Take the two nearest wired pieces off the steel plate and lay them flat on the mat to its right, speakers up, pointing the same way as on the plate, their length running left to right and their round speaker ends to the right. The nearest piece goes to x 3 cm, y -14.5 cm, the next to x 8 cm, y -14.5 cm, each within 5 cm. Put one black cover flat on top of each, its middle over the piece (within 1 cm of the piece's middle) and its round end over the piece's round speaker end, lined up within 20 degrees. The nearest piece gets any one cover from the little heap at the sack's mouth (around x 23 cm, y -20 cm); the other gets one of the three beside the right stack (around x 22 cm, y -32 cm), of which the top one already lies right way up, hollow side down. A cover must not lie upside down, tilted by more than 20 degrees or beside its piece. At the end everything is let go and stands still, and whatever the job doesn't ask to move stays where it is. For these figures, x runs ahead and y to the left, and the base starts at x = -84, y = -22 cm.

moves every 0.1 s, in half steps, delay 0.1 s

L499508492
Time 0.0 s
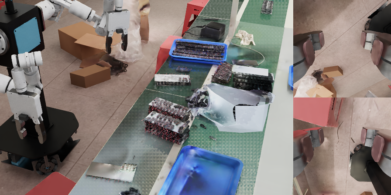C534 R350809617500600499407501536101e346763666 L446784817491600500412492453102e429742853 E500528

L498516484498496501500
L497520480497494503500e500496534
L497520480497496503500e502488544
L498518490501496502500
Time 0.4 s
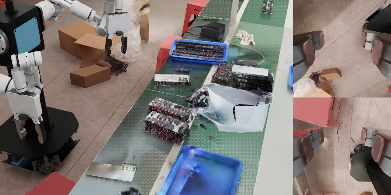C534 R350809617500600499407501536101e346763666 L445787813490599498413490453102e429742855 E500528

L496518484498494501500
L497520480e497502516
L498518484499496503500e501496519
L501516491
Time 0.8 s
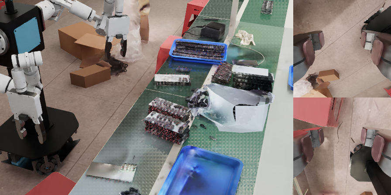C534 R350809617500600499407501536101e346763666 L445791809489599496414489450102e429743859 E500528

L503518486498496501500
L504520483
L504522483498496501500
L504522482
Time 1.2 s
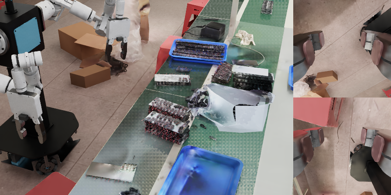C534 R350809617501600499407501536101e346763666 L445795806488599495415487449102e428744859 E500528

L502520482498496501500
L502520482
L504520483498496501500
L504520483
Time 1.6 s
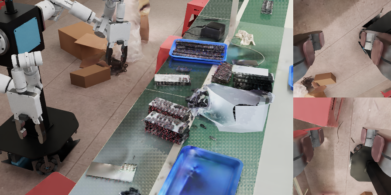C534 R350809617501600499407501536101e346763666 L446799802488599493416486447102e428747858 E500528

L504522483498496501500
L504522483
L504522483500496500500
L504522483497496499500
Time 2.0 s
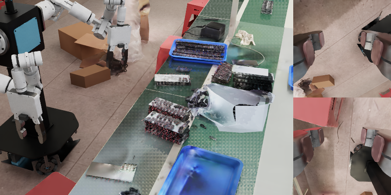C534 R350809617501600499407501536101e346763666 L447804798488599491417485446102e427749858 E500528

L503520484497496499500e496510506
L504520483
L504512492
L503514490500496500500
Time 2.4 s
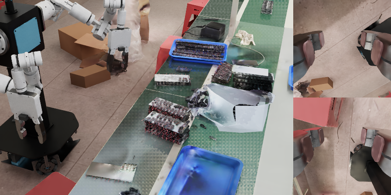C534 R350809617501600499407501536101e346763666 L447808795488599490418485444102e426752858 E500528

L505520485
L504522483497496499500
L504522483
L505522485
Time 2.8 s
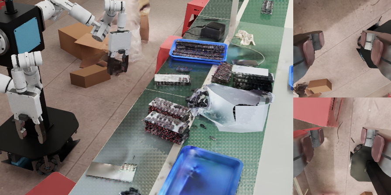C534 R350809617501600499407501536101e346763666 L448812792489599489419485443102e425754857 E500528

L506520483497496499500
L504520483
L505522485
L505522485499498498500
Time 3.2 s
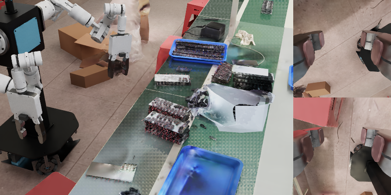C534 R350809617501600499407501536101e346763666 L449816788490599487420484442102e424757857 E500528

L505522485497496497500
L504522483
L505522485
L507522485499498498500
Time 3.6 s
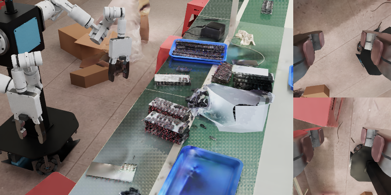C534 R350809617501600499407501536101e346763666 L450821785491599485421484441102e422759856 E500528

L506522483
L502516489497498499500
L502514489
L505518485499498498500
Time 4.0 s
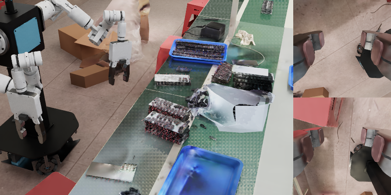C534 R350809617501600499407501536101e346763666 L451825781492598484421484441102e421762855 E500528

L507520485499498496500
L504522483
L504522483497498497500
L506522483
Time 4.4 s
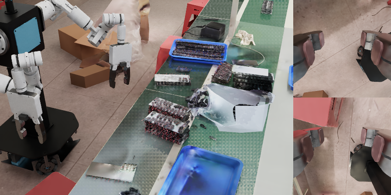C534 R350809617501600499407501536101e346763666 L452829778495598482421485441102e420764855 E500528

L504522483499498498500
L504518488
L503516486497498497500
L506518483
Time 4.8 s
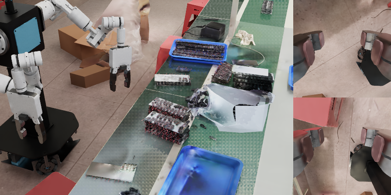C534 R350809617501600499407501536101e346763666 L453833774496598481421486440102e418766854 E500528

L504520482497498497500
L504520482
L504522482499500496500
L506520481498500494500
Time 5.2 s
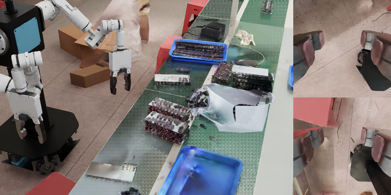C534 R350809617501600499407501536101e346763666 L454837771498598479421486440102e417769854 E500528

L504522483
L503512490
L502510489497498499500
L504514482496498495500
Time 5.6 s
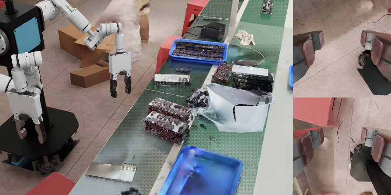C534 R350809617501600499407501536101e346763666 L455841767501597478421487440102e415771854 E500528

L503518480496500495500
L500518478497500497500
L503518480497500497500
L502518478496500495500
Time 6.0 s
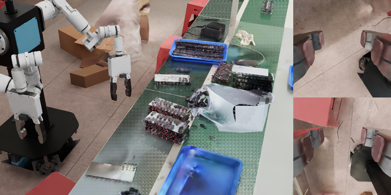C534 R350809617501600499407501536101e346763666 L455844763504597475420488441102e413774854 E500528

L503518480
L501514487499500498500
L503510486497500497500
L501512480496500495500
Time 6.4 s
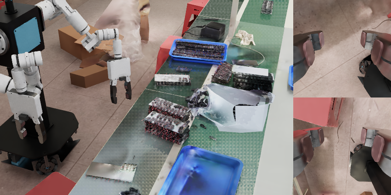C534 R350809617501600499407501535101e346763666 L456848759506596473420488441102e411776853 E500528

L500514477496500495500
L499512475496502495500
L502512476496502495500
L502512476496500495500
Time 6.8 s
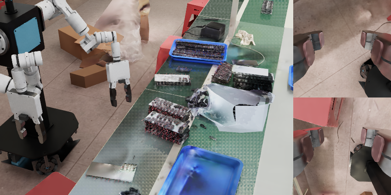C534 R350809617501600499407501535101e346763666 L456850754509595470419490443102e409779853 E500528

L502514476496500495500
L500510483
L498506484497500497500
L499506475494502496500
